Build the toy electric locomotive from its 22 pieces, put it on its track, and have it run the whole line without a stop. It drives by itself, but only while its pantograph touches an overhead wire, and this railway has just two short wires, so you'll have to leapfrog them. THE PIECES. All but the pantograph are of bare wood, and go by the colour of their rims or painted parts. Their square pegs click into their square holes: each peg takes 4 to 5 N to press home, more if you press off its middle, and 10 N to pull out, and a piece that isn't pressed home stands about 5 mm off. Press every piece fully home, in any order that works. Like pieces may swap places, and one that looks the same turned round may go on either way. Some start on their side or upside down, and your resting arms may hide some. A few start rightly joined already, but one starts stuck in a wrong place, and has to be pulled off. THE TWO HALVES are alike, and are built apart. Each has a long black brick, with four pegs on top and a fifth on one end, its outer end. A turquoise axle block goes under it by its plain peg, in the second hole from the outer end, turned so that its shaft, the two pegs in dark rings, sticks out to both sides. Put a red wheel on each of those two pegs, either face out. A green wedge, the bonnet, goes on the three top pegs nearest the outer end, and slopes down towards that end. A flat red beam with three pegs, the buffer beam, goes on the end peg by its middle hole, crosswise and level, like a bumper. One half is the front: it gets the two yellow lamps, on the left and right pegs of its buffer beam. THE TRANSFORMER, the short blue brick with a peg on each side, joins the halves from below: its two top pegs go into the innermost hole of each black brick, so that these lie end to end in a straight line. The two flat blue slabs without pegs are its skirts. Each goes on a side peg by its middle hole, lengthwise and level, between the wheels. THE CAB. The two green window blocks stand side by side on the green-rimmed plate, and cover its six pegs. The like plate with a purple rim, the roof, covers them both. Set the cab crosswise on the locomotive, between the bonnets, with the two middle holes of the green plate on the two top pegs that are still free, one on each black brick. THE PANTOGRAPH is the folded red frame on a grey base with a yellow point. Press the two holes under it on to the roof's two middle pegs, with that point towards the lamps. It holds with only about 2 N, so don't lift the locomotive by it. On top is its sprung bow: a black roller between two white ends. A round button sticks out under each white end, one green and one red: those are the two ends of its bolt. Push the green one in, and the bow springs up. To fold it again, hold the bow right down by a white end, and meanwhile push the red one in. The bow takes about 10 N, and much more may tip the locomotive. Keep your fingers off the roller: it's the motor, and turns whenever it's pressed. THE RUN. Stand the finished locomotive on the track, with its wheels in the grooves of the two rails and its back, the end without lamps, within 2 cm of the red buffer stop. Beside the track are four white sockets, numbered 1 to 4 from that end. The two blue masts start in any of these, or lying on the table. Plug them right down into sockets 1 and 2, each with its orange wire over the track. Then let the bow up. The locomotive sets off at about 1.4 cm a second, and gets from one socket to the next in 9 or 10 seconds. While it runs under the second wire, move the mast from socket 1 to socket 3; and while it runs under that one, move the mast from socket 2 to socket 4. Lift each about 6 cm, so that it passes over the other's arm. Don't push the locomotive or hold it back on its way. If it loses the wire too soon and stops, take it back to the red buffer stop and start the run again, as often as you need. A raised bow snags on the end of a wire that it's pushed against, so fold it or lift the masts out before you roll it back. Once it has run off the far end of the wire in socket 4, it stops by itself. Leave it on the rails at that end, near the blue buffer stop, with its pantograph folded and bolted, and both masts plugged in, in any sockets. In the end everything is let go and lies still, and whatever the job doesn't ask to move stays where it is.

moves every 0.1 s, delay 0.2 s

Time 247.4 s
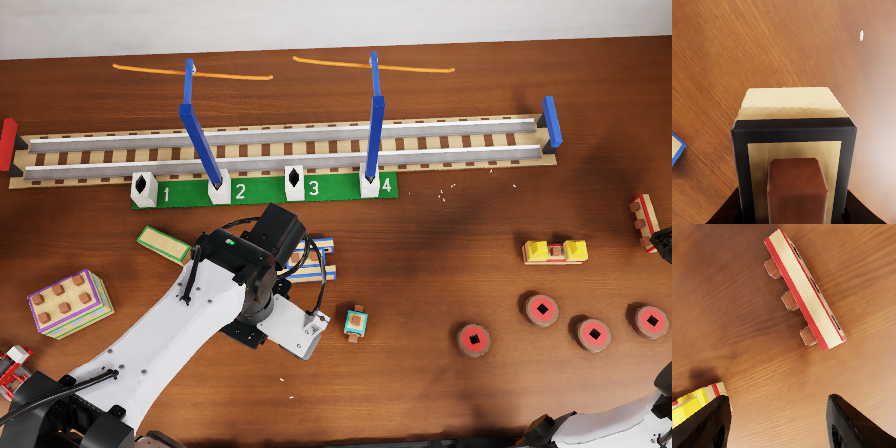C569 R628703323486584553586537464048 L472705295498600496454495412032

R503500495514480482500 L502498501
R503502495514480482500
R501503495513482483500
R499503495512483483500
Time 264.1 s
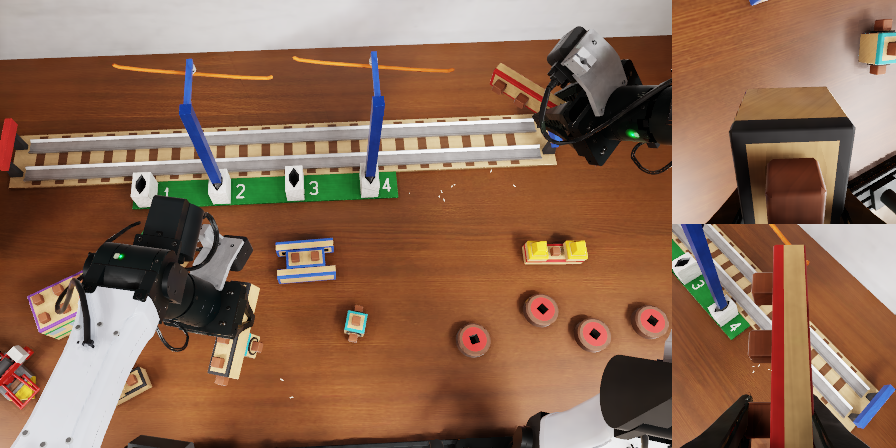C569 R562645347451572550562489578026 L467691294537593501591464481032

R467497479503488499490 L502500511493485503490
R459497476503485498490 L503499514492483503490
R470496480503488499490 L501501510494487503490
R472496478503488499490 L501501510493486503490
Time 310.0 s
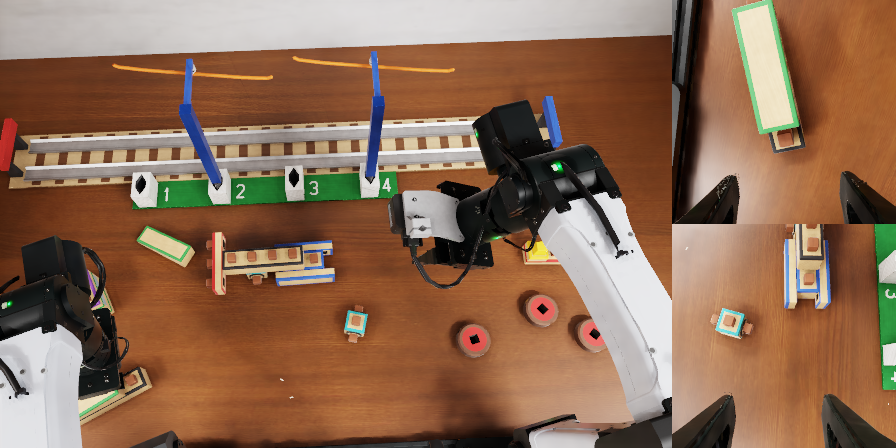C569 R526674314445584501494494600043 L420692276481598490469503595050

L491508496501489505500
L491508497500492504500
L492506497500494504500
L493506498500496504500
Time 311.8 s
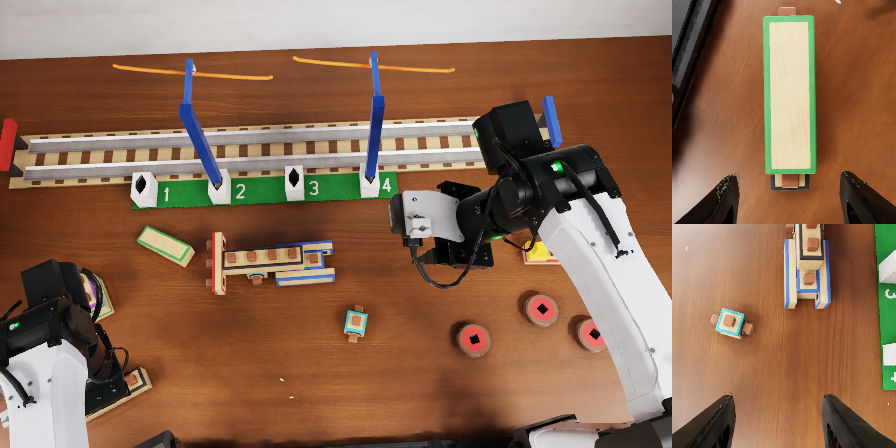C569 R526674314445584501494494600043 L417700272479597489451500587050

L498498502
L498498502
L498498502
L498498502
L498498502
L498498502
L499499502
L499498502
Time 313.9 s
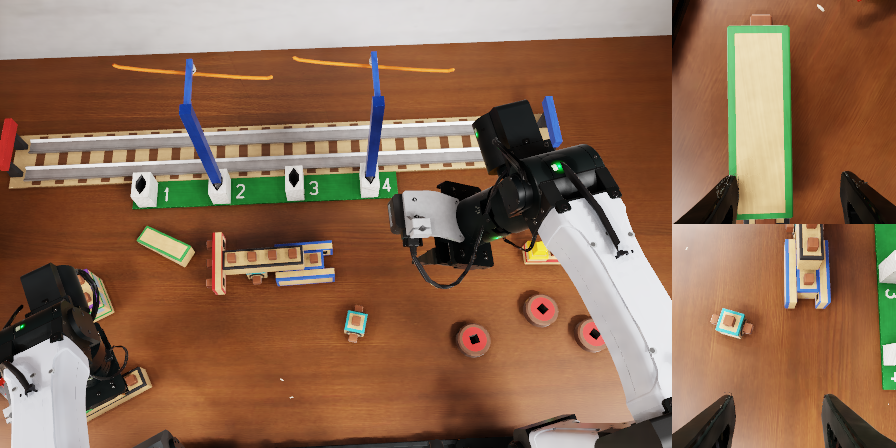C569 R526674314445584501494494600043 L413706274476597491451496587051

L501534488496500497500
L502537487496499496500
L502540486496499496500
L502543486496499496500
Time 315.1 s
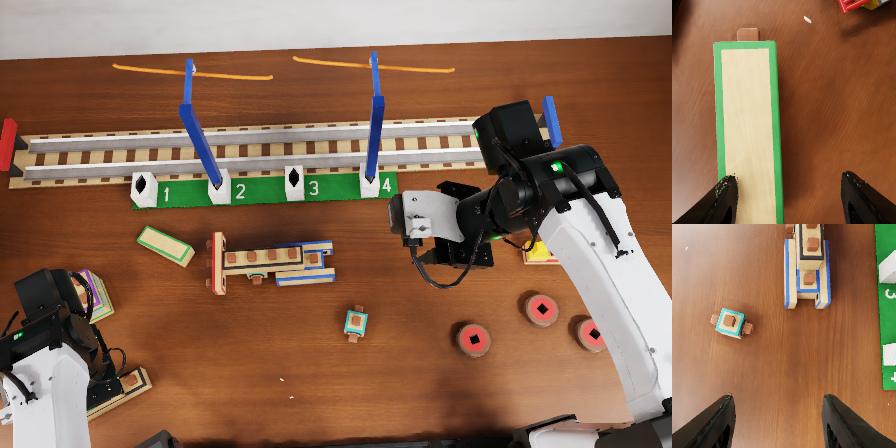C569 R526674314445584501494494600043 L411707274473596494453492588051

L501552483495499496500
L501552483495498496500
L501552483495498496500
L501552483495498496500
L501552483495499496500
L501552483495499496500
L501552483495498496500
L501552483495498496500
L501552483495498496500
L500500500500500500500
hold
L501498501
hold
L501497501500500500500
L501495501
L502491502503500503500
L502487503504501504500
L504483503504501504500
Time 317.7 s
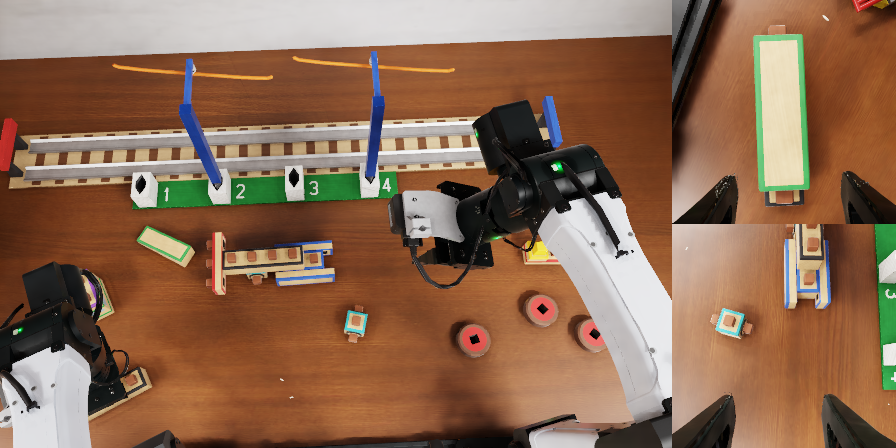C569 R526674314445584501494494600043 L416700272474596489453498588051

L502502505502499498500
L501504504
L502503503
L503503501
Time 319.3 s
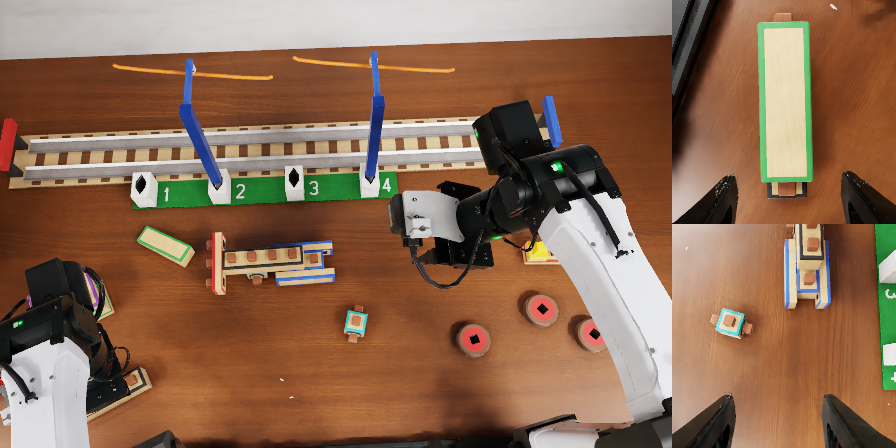C569 R526674314445584501494494600043 L417701272477597488452500588051

L499503499
L499506499
L497512497
L496516496
L495521495
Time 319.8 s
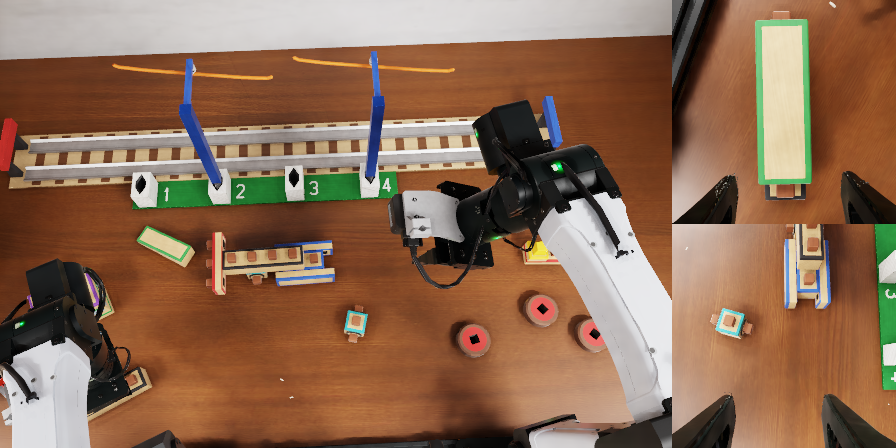C569 R526674314445584501494494600043 L416702273477597489452499588051

L495523494
L495524493497501499500
L496523493497501499500
L497516494
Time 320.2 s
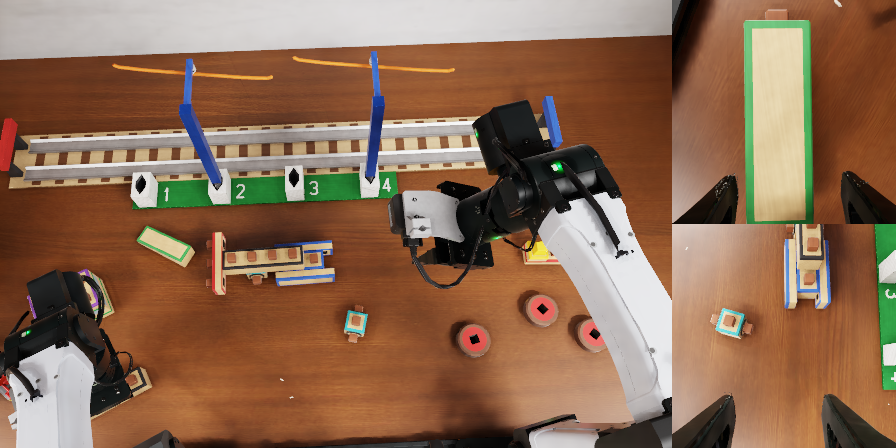C569 R526674314445584501494494600043 L415709272477597490451497587051

L497513494
L496512496
L497512495
L498511495
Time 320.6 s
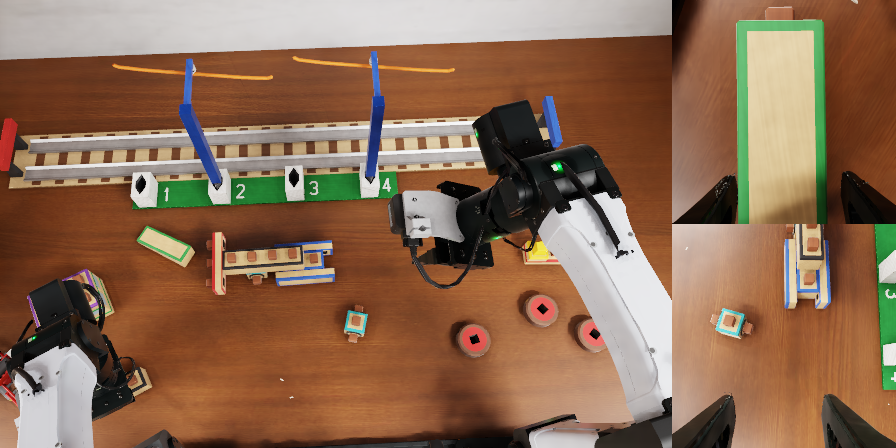C569 R526674314445584501494494600043 L414715271477597489451498587051

L498508496
L498507496
L497508496
L497509496
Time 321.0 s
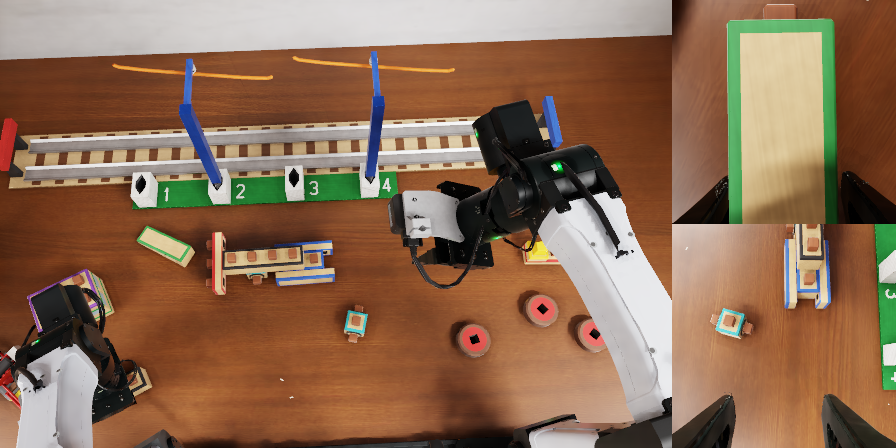C569 R526674314445584501494494600043 L413718271477597489451499587051

L498508495
L499504496
L499502497
L499501497
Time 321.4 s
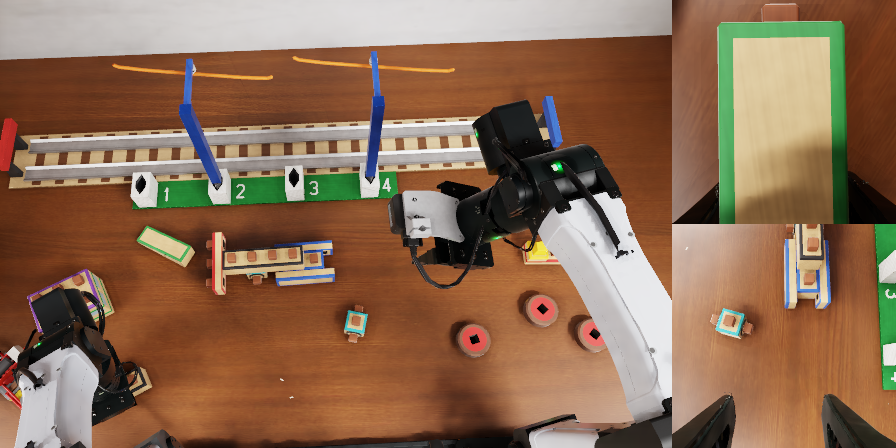C569 R526674314445584501494494600043 L412720270477597489451499587051

L499501497
L499501497
L498501498
L498501498
L499501498
L499501498
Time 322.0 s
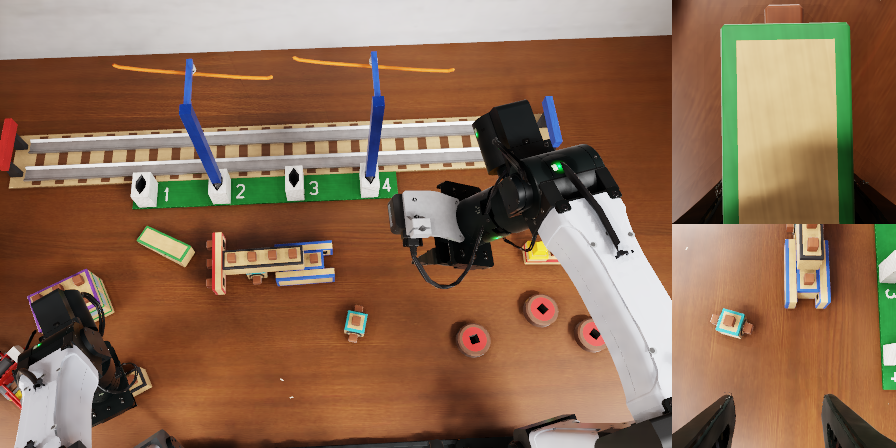C569 R526674314445584501494494600043 L412721270478597488452499588051

L499501498
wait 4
L499500499500500500460
L499500499500500500460
L499500500500500500470
L500499500500500500469
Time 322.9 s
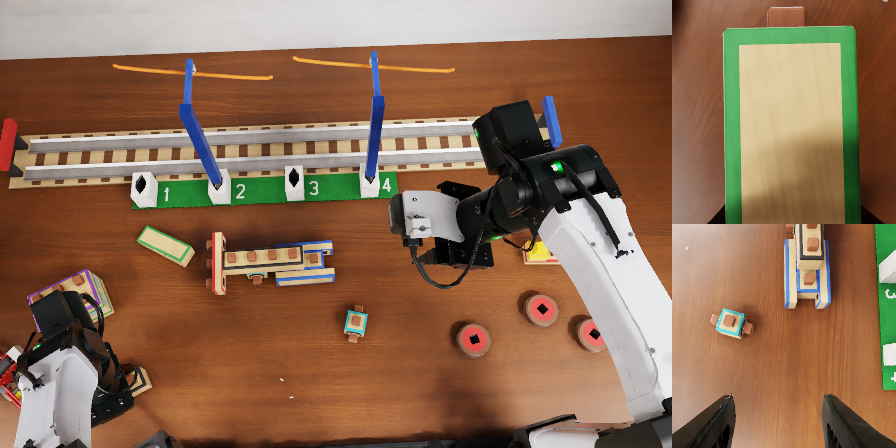C569 R526674314445584501494494600043 L412721270478597488452500588031

L499499500500500500469
hold
hold
hold
hold
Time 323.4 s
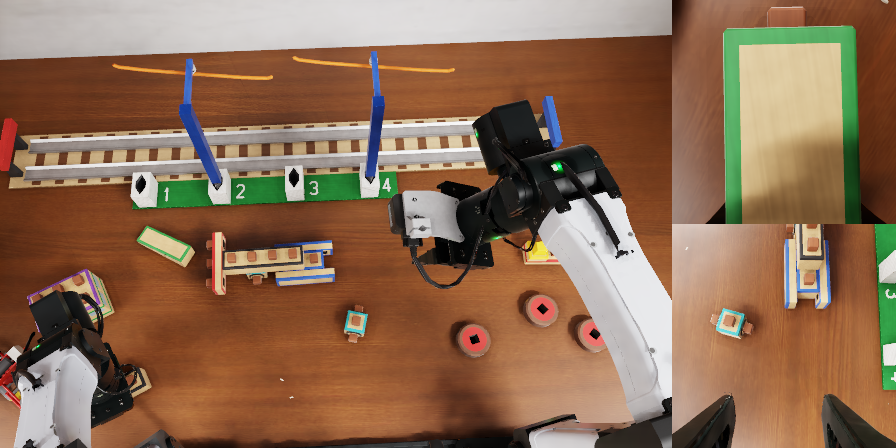C569 R526674314445584501494494600043 L412721269478597488452500588031

R502502500500500501526 L500498501500500501490
R504504500500500501526 L500496501500500502490
R508509498500500503513 L499492501500500505490
R510513497500500505500 L498488501501500507490
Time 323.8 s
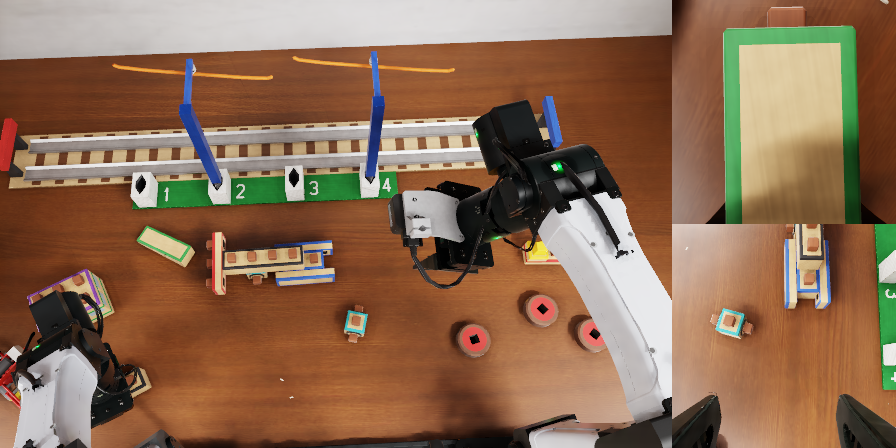C569 R526674314445584501494494600063 L412721269478597488452500588031

R513517495502500508500 L497482501502499509490
R514519494503499510500 L497479501502499509490
R512526491502500514500 L497478503502498505490
R507531490502500517500 L495478506502498501490
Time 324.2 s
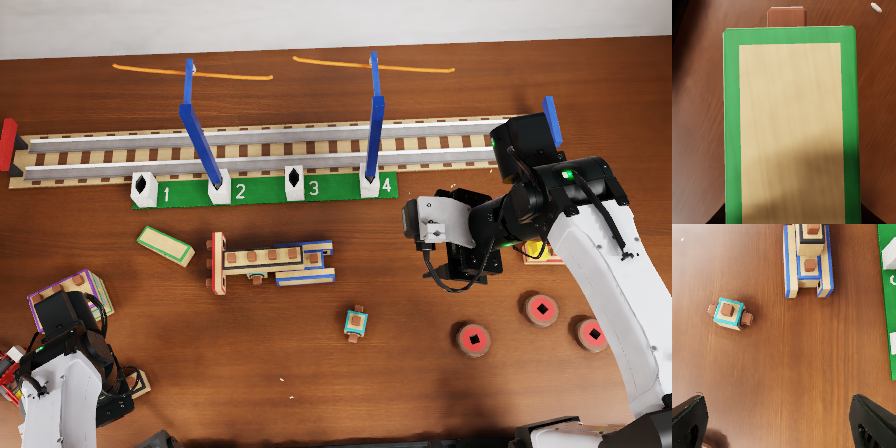C569 R531679314443582502497495600070 L413718268474596487453499588031

R501535485500501521500 L494475513503500498490
R495534483499502524500 L495474516504503495490
R493520485499501519500 L497480514504504495490
R491516482497502520500 L500481518503510496490
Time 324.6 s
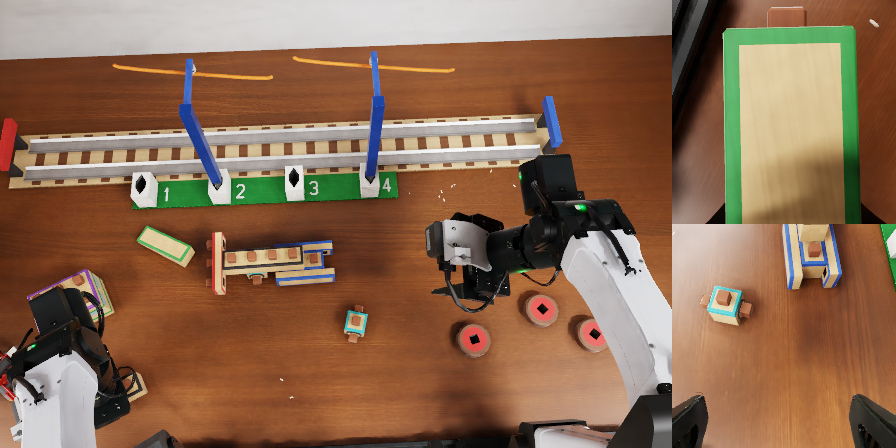C569 R535692311431572506502493600070 L413713267475596485452502588031

R491519480498503522500 L502480521502516496490
R492521473497504523500 L504475527502521496490
R492518470496504523500 L506474529502525496490
R493510474497504521500 L508473529502526496490
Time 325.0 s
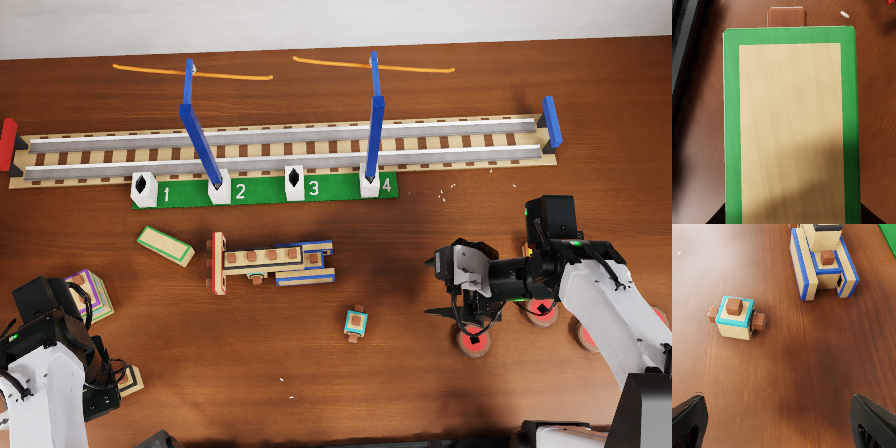C569 R534701306419558508507495600070 L413708270479597486461504592031

R494506476497503519500 L509473528502527496490
R494502482498502516500 L510473527503527496490
R495500486499501513500 L512473526503528496490
R497499491499501509500 L513475525502528497490
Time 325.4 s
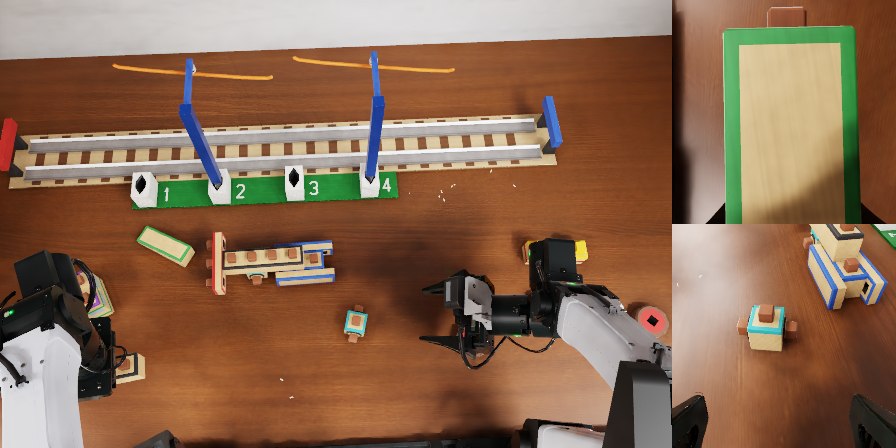C569 R532706298411543511512500599070 L416701277481598491486507599031

R498498494499501506500 L514476525502528497490
R498499497500500504500 L514480524502527496490
R499500497500500503500 L515483524502527496490
R499500497500500503500 L517487523502527496490
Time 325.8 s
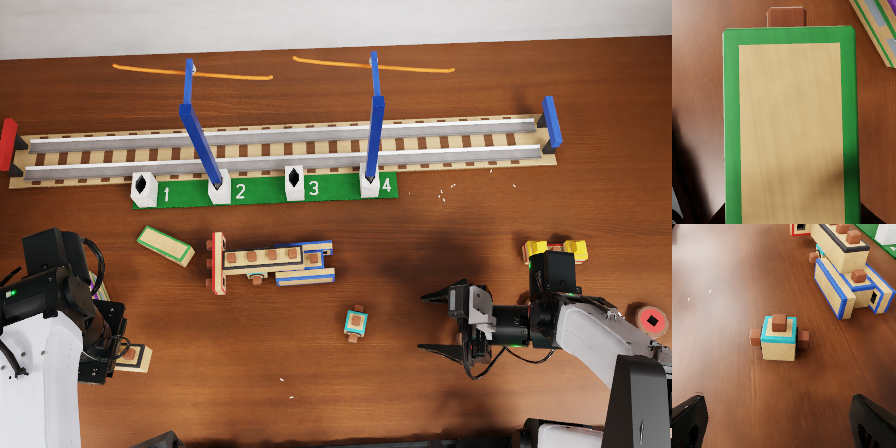C569 R531706295408537511513501599070 L420695282483598495513507599031

R499500497 L518488523502528496490
R499500497 L518489522502528496490
R499500497 L519489522502528496490
R499501497 L520490521502528496490
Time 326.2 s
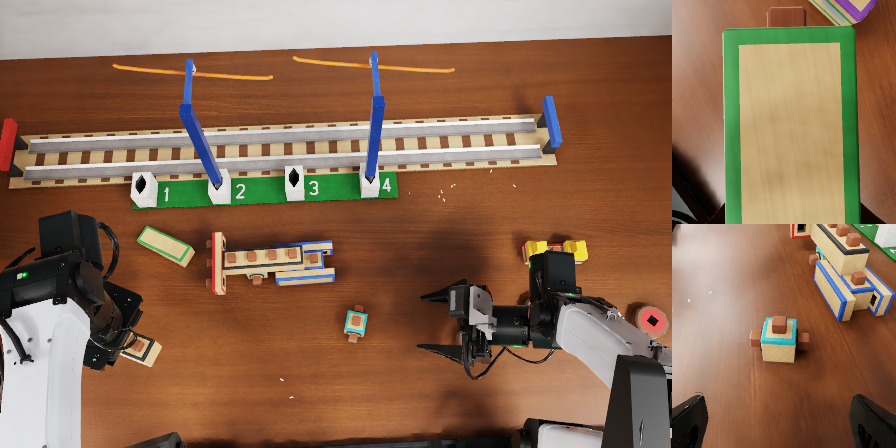C569 R531706295408537511512500599070 L424693288486599498540507591031

R499501497 L521490521502528496490
R499501497 L522490521502528496490
R499501497 L522491521503528496490
R499501497 L523491520503527496490
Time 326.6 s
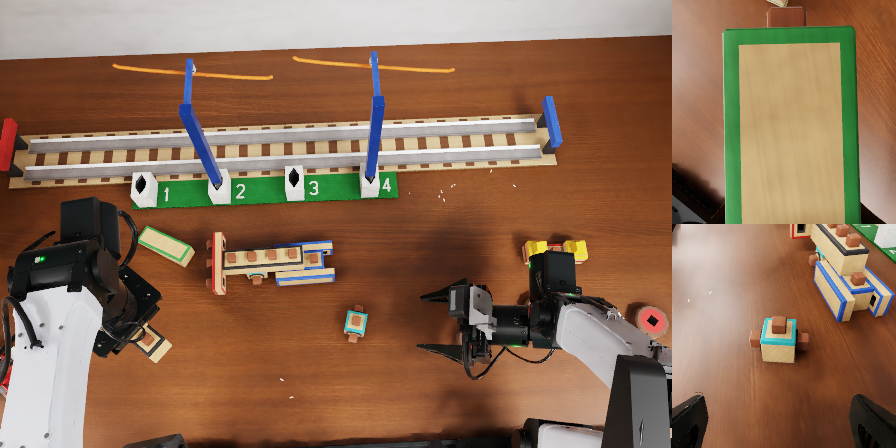C569 R531706295408537511512500599070 L430692292489599500564507577031

R500500498 L524491520503528496490
L525491521503528496490
L525491520504528496490
L526491520504528496490
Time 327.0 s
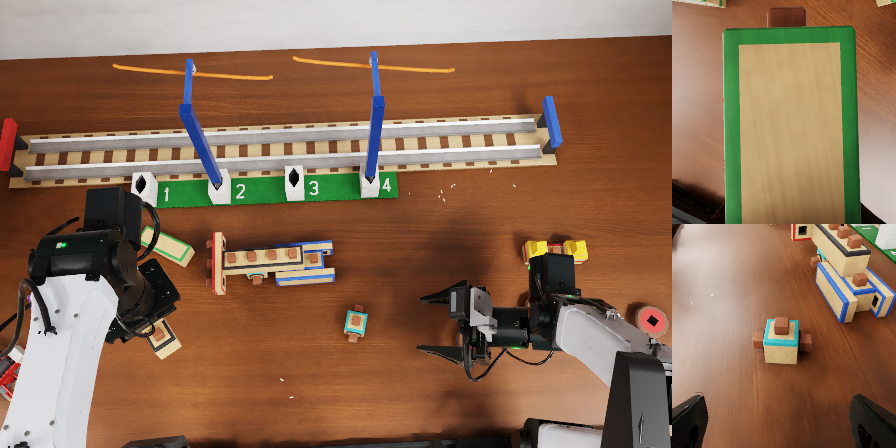C569 R531706295407535511513501599070 L436692295492600501582506556031

L526491519504528496490
L527491519504528495490
L528491518504527495490
L529491518504528495490
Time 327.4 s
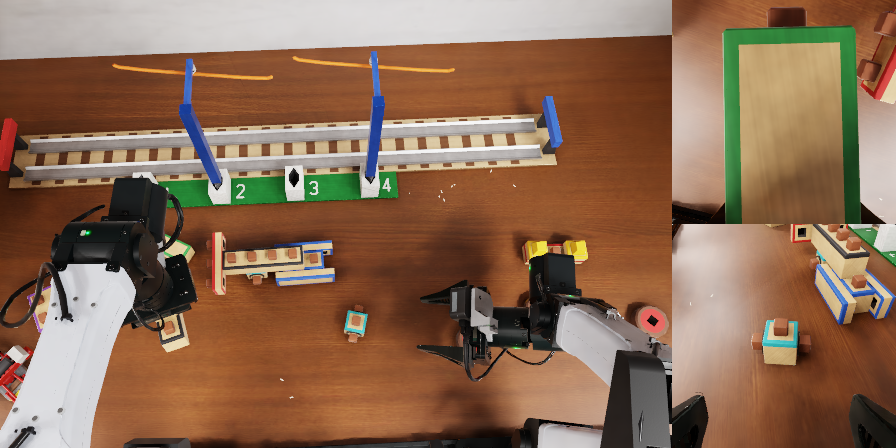C569 R531706295407535512513500599070 L442692298495600502595504532031

L530491517505528495490
L531491516505528495490
L531491514504528495490
L532491514504528495490
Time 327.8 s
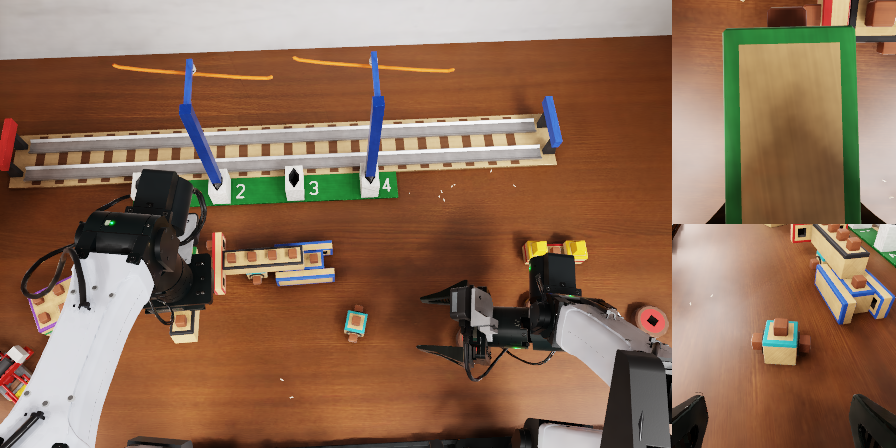C569 R531706295407535512513500599070 L449692301499600503600501505031

L532491513504528494490
L533491513505528494490
L534491512505528494490
L535491510504528494490
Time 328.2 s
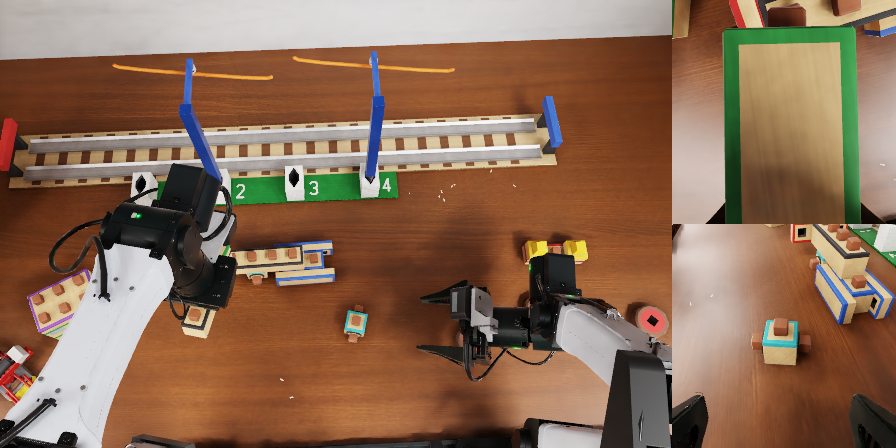C569 R531706295407535512513500599070 L456692303502600503597499477031

L535490509504528494490
L535490509504528493490
L536490508505528493490
L537491506505528493490
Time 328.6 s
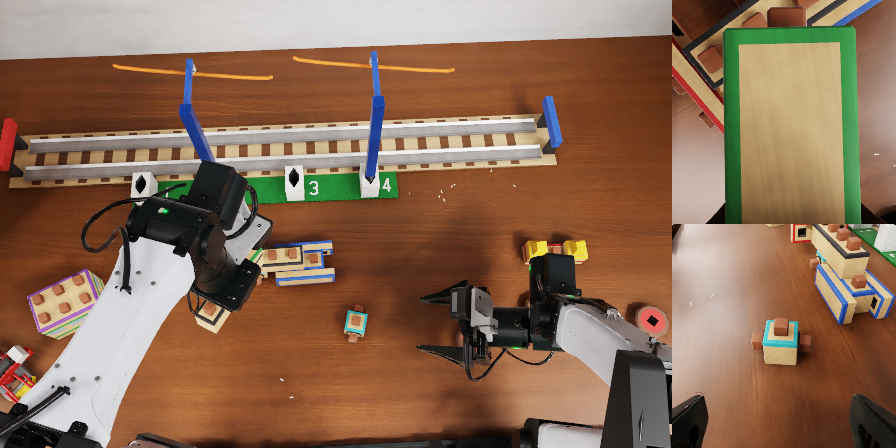C569 R531706295407535512513501599070 L464692304506600503587496451031

L537491505504528493490
L537492504504528493490
L537493504504528493490
L538495502504528493490
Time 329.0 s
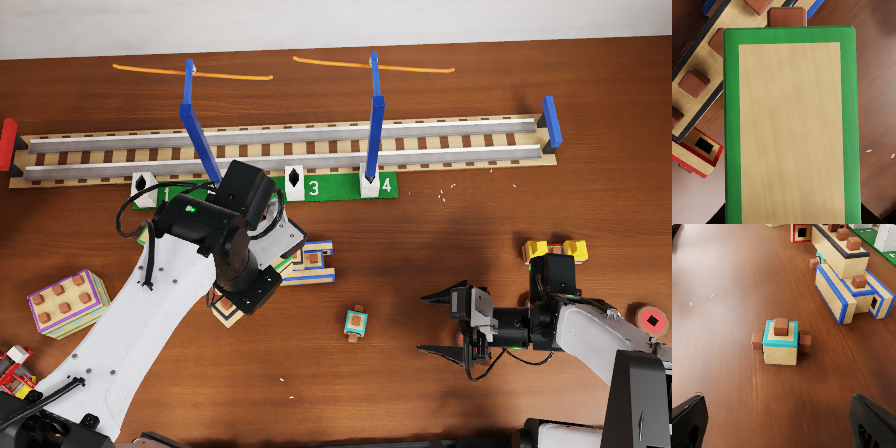C569 R531706295407535512513501599070 L472693304509600502571495429031

L538497501504528492490
L539499499504528492490
L538500498503528492490
L538502495503528492490
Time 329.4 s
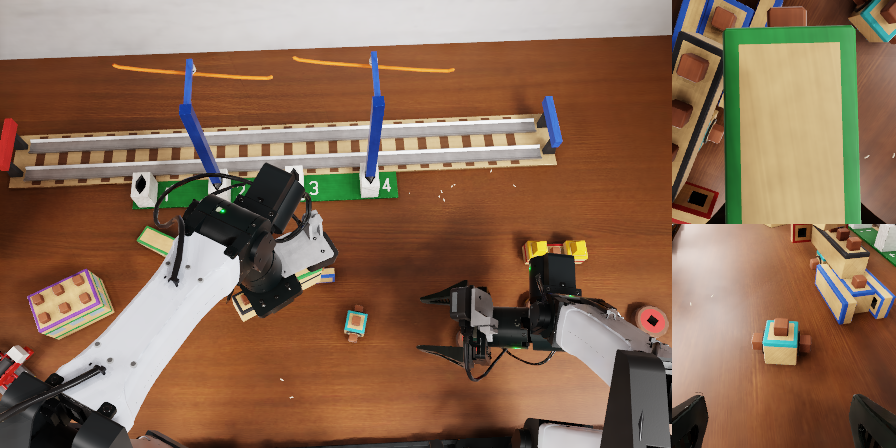C569 R531706295407535512513501599070 L480694304513599501549495413031

L538504494503528492490
L537505491502529492490
L535507487501529493490
L533508485501527494490
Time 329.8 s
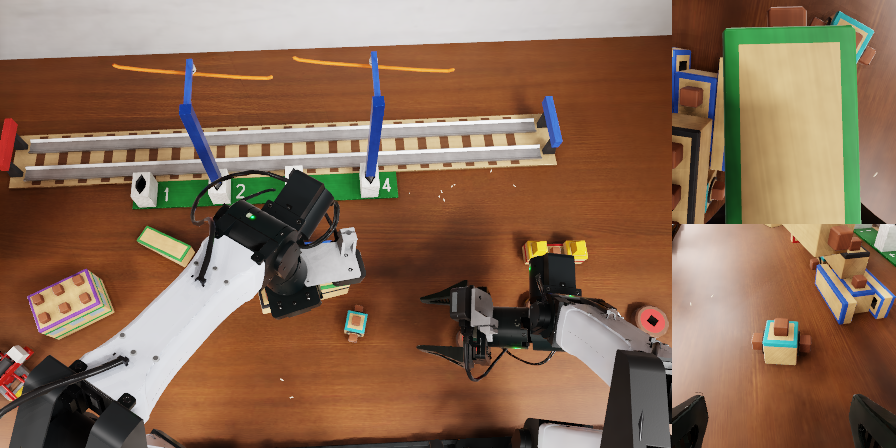C569 R531706295407535512513501599070 L489697303517598501523497403031

L532508484500526494490
L527509484499522495490
L524509485499520495490
L519510487499515495490
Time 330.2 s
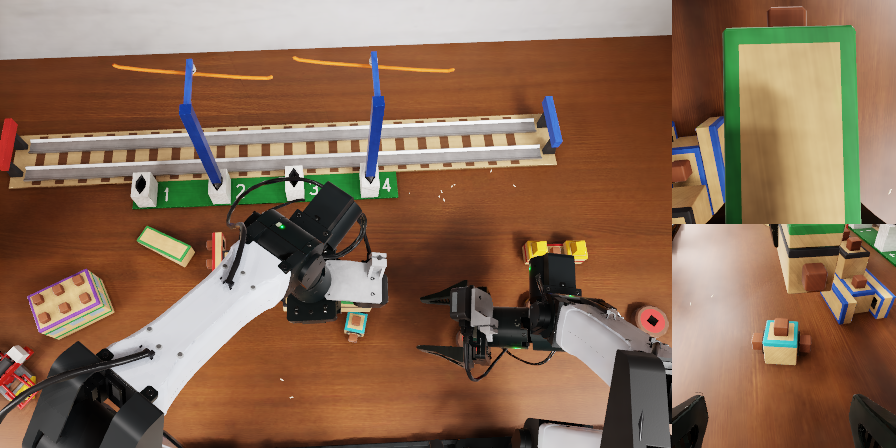C569 R531706295407535512513501599070 L497700301520598498497499400031

L515511489498510495490
L511511490497507496490
L511509490497506497490
L510508491497505497490
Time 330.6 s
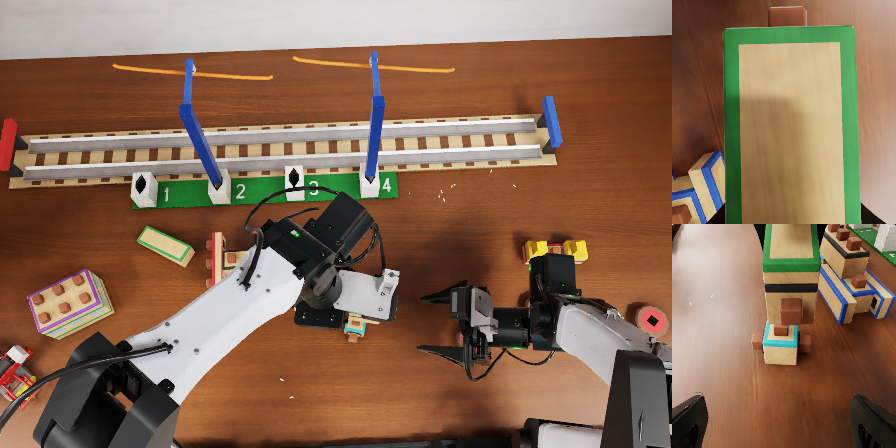C569 R531706295407535512513501599070 L501703300522598497484501401031

L510508491498504496490
L509508491497503497490
L508507491497502497490
L509504492497502497490
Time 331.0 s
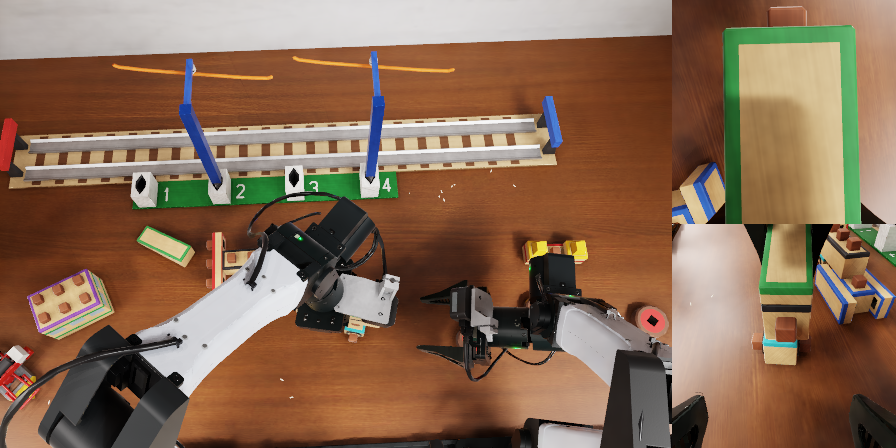C569 R531706295407535512513501599070 L501707299522598497482501402031

L509501492497502497490
L509500492497502497490
L509499493497502496490
L509499492497502496490
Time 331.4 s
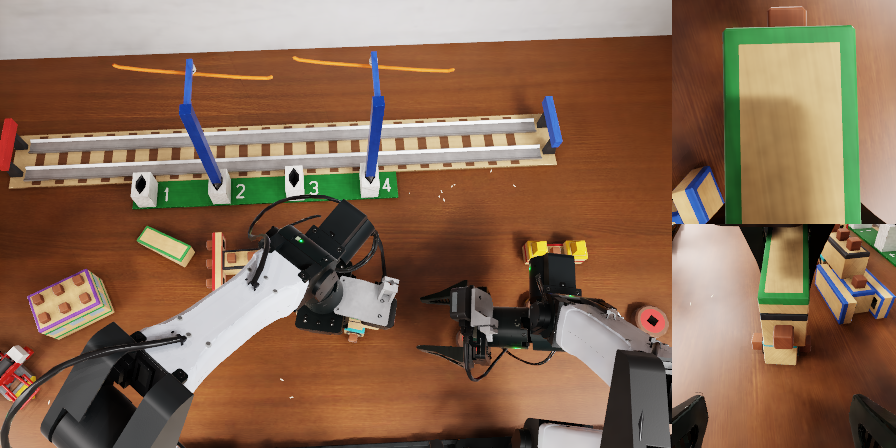C569 R531706295407535512513501599070 L501708299522598496481500402031

L509499492497502497490
L509499493498502497490
L509499493498502497490
L509499493498502497490
L509499493498502497490
L509499493498502497490
L507499494498501497490
L505500496498500498490
L502500498
L502500498
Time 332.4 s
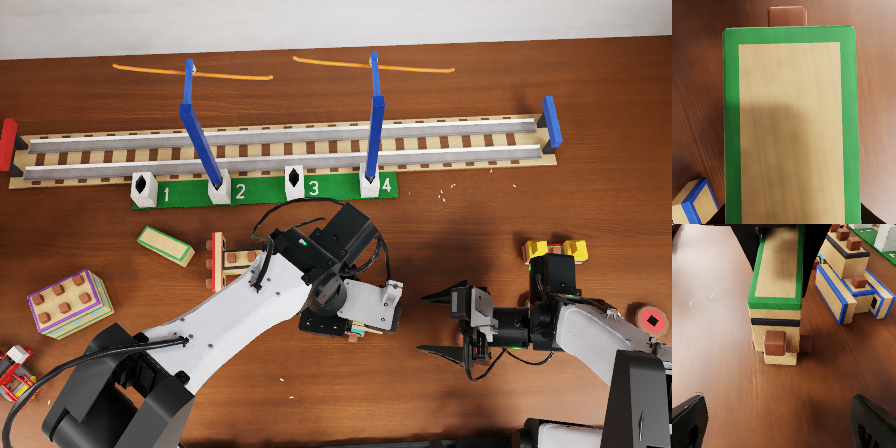C569 R531706295407535512513501599070 L503708298523597495480500402031

L502500499
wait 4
L502501499
L503502500
L503503501500500500490
L502504501
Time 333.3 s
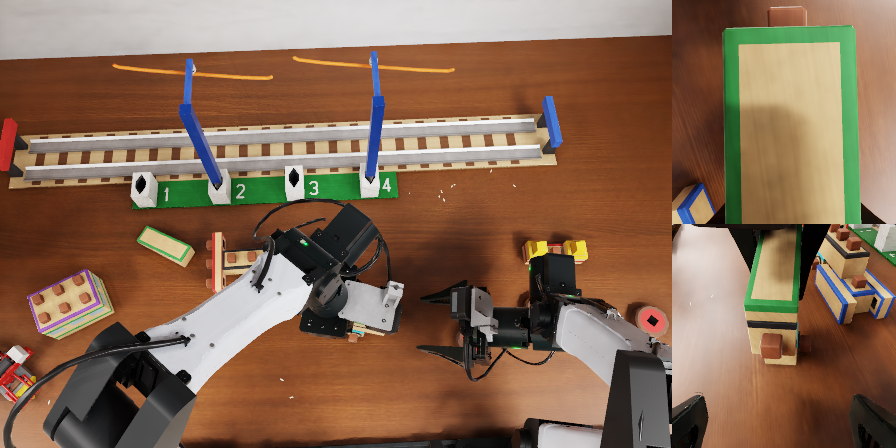C569 R531706295407535512513501599070 L503708297524597494479499402031

L502502501
hold
hold
hold
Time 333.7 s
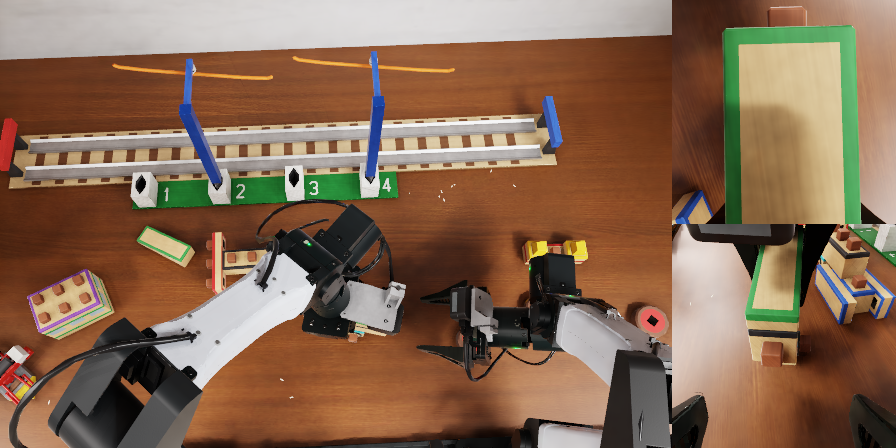C569 R531706295407535512513501599070 L504709297524597494479499402031

hold
hold
hold
hold
L499500501
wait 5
L499502501
L499503500
L499505498499500501490
L497507497498500502490
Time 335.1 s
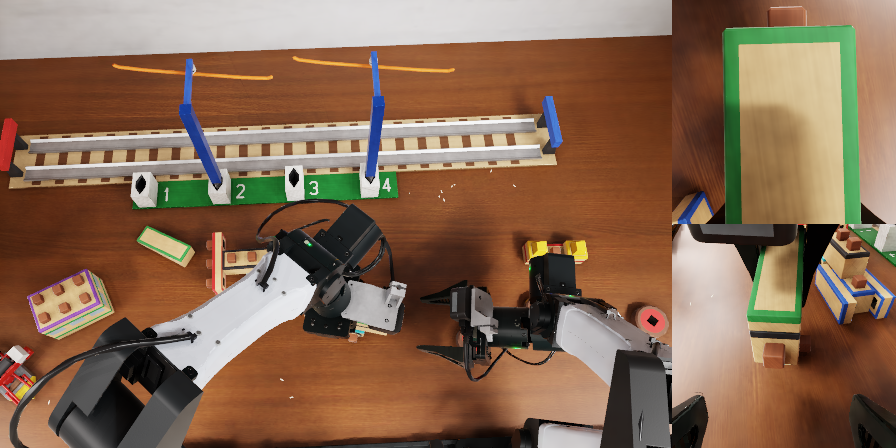C569 R531706295407535512513501599070 L504709298524597494479499402031

L497508496497500502490
L497508496497500502490
L497507496498500502490
L497506496498500502490
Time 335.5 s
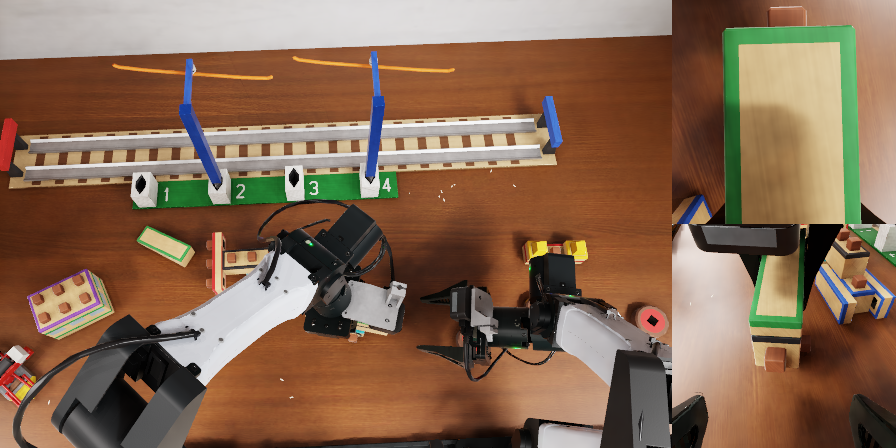C569 R531706295407535512513501599070 L504710298524597494479499402031

L497507497498500502490
L497507497498500502490
L497506497498500502490
L497506497498500502490
L497506497498500502490
L497506497498500502490
L497506497498500502490
L497506497498500502490
L497506497498500502490
L497506497
L497506497
L495506496497501502490
L493506496497501503490
L493506496497501503490
L494506496497502503490
L494506496497502503490
L494506495497501503490
L494506494497501502490
L495506494497501502490
L497506493497501502490
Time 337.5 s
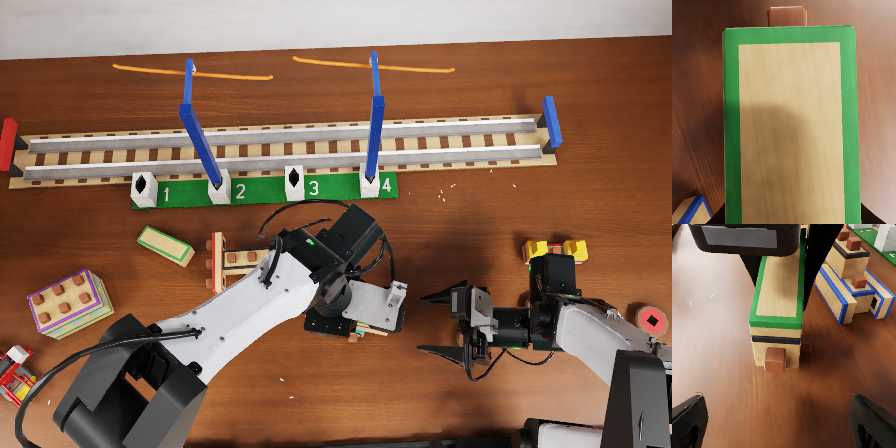C569 R531706295407535512513501599070 L505710298524597493479498402031

L498506493497500502490
L499506495
L499506496498500501490
L499506498
L498506499499500501490
L496506499
L495506500
L493506499499501502490
L492506498499501503490
L491506497498501503490
L491506495497501503490
L492506494497501503490
L493506493497501503490
L495506492497501503490
L497506492497501502490
L498506493497500502490
L499506495498500502490
L499506497499499501490
L500506498
L496506497
L494506496498501503490
L494506496498501503490
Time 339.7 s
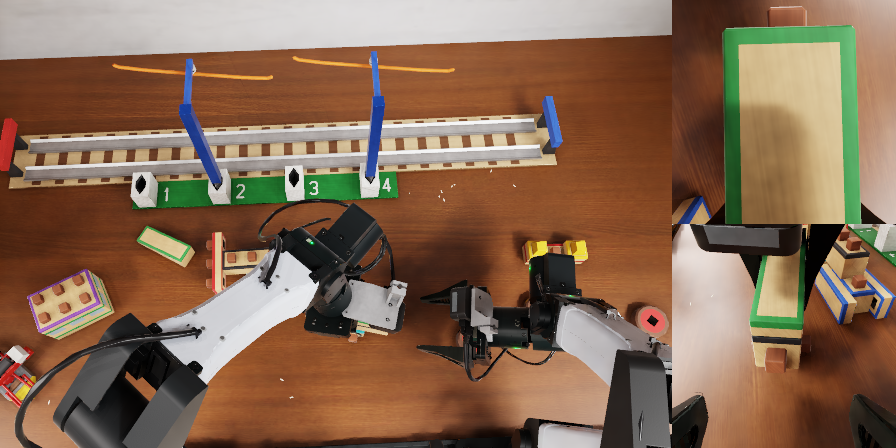C569 R531706295407535512513501599070 L505710298524597493479498402031

L494506496498501503490
L495506497
L495506497
L495506497
L495506497
L496506497
L496506497
L496506497
L495506497
L495506497
L495506497
L496506497
L496506497
L495506497
L497503498500501501490
L498500499
L498497499501500500490
L500494501502500499490
L499495500
L499495500
L499495500
L499495500
L499495500
L499495500
L499495500
L499495500
L499495501
L500495502
L501495502
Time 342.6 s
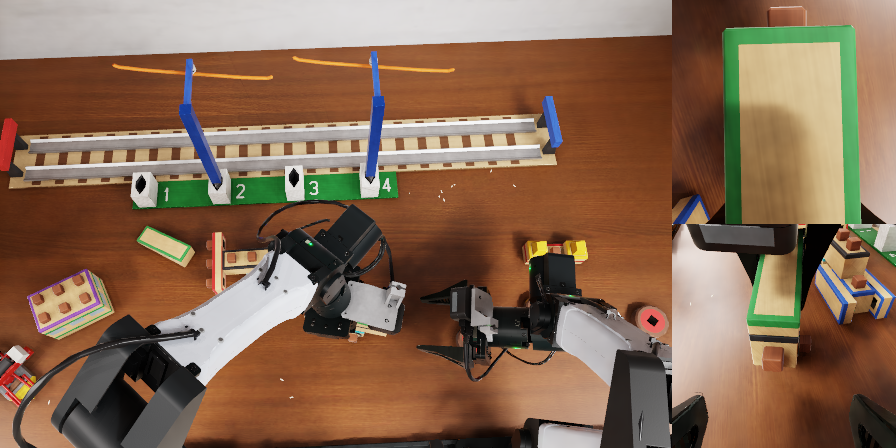C569 R531706295407535512513501599070 L504710297524597493479498402031

L501495502
L501495502
L501495502
L501496502
L501497501
L501498501
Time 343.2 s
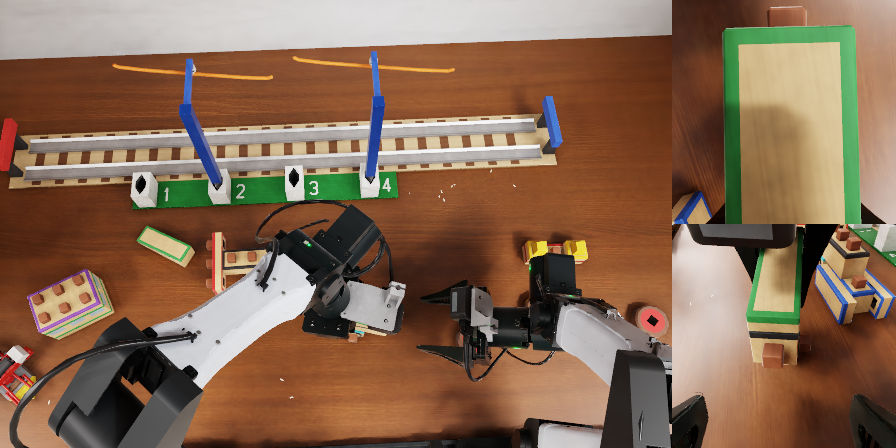C569 R531706295407535512513501599070 L504709297524597494479499402031

L501499501
L501499501
hold
L501499501
L501499501
L501499501
L501499501
hold
L501499501
L500499501
L499500501
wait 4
L499502499
L499504499499500501490
L499505499
L498507498498500502490
L498509498497500502490
L498510498497500502490
L498510498497500502490
L498510498497500502490
L498510498497500502490
L498510498497500502490
L498509498497500502490
L499506498
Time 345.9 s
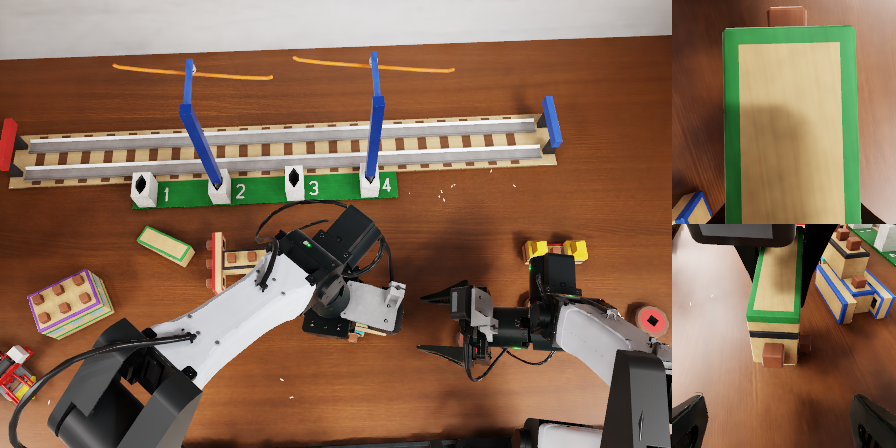C569 R531706295407535512513501599070 L504710297524597494479499402031

L499503499
hold
hold
L496506498499500502490
